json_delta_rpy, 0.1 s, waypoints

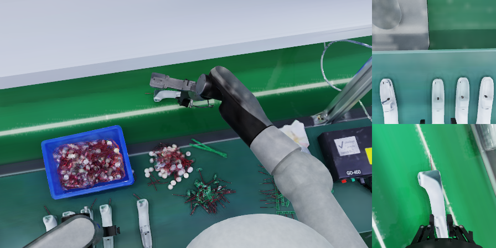R 648 -3 31, 43 32 -85, 88 -35 32, 22. L 233 272 77, 8 0 -100, -2 100 0, 45. Camera 117 62 1073, 37 -6 -93, -16 -99 0

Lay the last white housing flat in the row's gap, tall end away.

{"right": {"position": {"x": -22.7, "y": -9.7, "z": 39.5}, "rotation": {"roll": 0.1, "pitch": 0.1, "yaw": 0.0}, "grip": 0.01}, "left": {"position": {"x": 33.2, "y": -48.2, "z": 34.2}, "rotation": {"roll": -2.6, "pitch": -2.3, "yaw": 5.7}, "grip": 0.67}}
